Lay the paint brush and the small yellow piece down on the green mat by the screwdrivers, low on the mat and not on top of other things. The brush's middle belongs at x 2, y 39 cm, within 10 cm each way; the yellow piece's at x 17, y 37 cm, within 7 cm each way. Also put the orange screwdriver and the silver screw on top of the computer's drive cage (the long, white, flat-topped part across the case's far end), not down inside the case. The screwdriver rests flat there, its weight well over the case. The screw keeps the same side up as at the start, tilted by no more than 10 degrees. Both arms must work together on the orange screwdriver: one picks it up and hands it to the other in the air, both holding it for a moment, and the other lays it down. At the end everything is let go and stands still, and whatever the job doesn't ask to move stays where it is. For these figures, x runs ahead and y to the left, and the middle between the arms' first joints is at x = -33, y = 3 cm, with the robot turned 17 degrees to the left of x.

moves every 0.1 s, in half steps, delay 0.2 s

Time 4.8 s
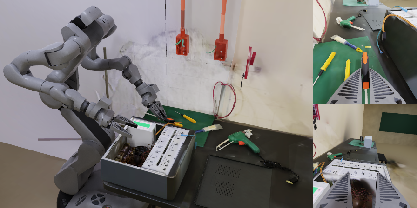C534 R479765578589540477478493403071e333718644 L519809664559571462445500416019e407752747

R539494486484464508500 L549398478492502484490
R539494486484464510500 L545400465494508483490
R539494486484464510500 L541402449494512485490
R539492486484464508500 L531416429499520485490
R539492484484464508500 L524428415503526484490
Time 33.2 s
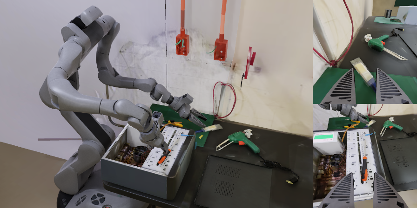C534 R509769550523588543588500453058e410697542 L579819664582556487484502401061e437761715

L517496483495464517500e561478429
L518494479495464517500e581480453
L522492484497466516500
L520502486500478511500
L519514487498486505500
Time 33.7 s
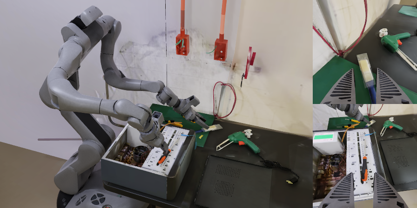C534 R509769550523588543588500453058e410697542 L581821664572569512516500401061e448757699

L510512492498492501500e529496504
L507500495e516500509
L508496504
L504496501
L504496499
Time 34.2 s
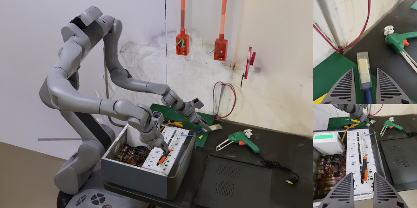C534 R509769550523588543588500453058e410697542 L583824662568571518525500403061e457754696

L504496499
L504496499
L501496497
hold
hold
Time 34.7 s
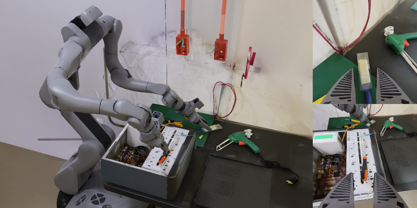C534 R509769550523588543588500453058e410697542 L584823662568571518526500403061e458754696

hold
L503508501
L503516501
L503522501
L503514501e516504522
L503510501e518504525
L505510513
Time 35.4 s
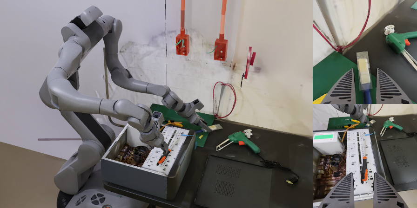C534 R509769550523588543588500453058e410697542 L584826661568571518526500403061e459754697

L503508508501500502460
L501504502501502502460
L501502502500502500465
L498502501500500500481
L497502499500500500481
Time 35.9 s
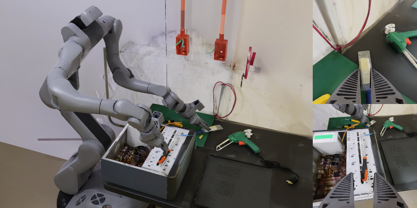C534 R509769550523588543588500453058e410697542 L585827662568571518525500403027e461755700

L497502499500500500482
L500490500
L500478500
L498470501
L497470499
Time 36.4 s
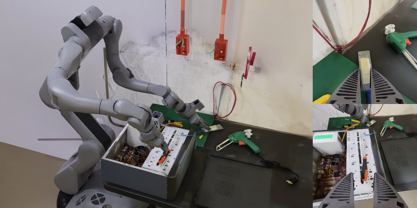C534 R509769550523588543588500453058e410697542 L585826662568571518525500403027e461755700

L497474499e504500505
L499486496e507500506
L502496506
hold
hold
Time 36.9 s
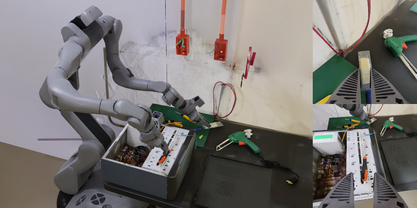C534 R509769550523588543588500453058e410697542 L584820662568571517525499403027e460755701

hold
L474496499500512500490
L451492499500522500490
L426500506501530502490
L415502508503534501490
L410502510503536501490
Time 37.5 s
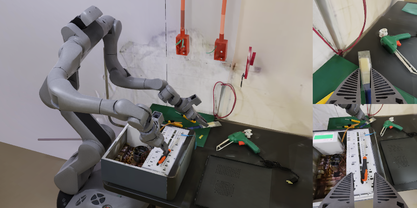C534 R509769550523588543588500453058e410697542 L579818661570571510515499401027e455758706

L410502510503536501490
L422518509503530501490
L437536508503524501490
L462548507501514502490
L485548506
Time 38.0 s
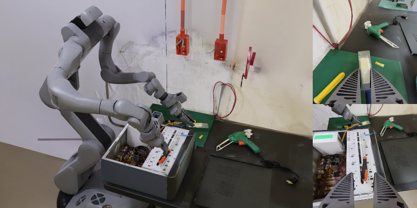C534 R509769550523588543588500453058e410697542 L559819661570571490486500401027e441762724

L496536501
L498520501
L501506502502500499518
L501502504502500499518
L501502504502500499516
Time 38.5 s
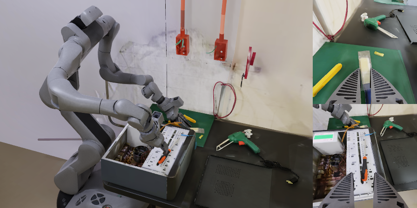C534 R509769550523588543588500453058e410697542 L556827661568572487482499402027e438761730

L501502504
L501500504
hold
hold
hold
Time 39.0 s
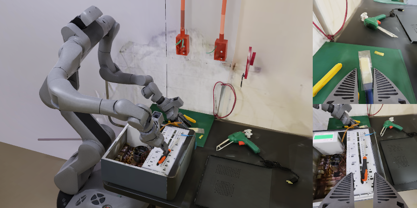C534 R509769550523588543588500453058e410697542 L556827661569572488482500402043e438761731

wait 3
L492468501499500496528
L486434503497500492528
L458422509497500486515
L436422513496500478500
L440444516498500482500
L452464515498500488500
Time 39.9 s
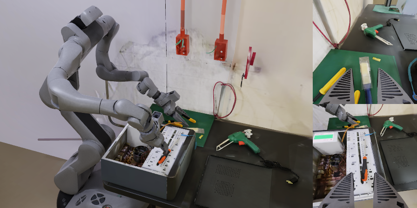C534 R509769550523588543588500453058e410697542 L551814662575565486482500402069e432761733

L476482509500500494500
L491496505
hold
hold
hold
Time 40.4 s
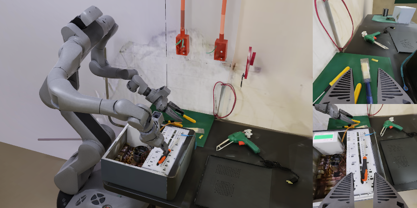C534 R509769550523588543588500453058e410697542 L544807663579559485482500402069e422758741

hold
hold
hold
hold
hold
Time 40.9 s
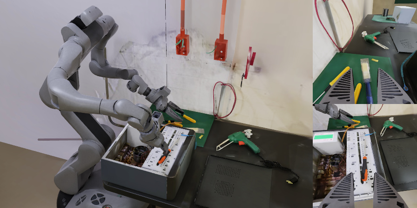C534 R509769550523588543588500453058e410697542 L544807664579559485482500402069e422758741

hold
hold
hold
hold
hold
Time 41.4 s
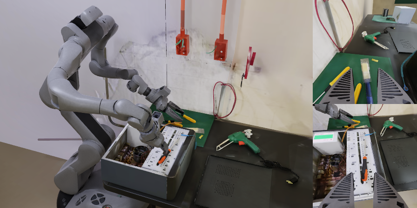C534 R509769550523588543588500453058e410697542 L544807664579559485482500402069e422758741

done
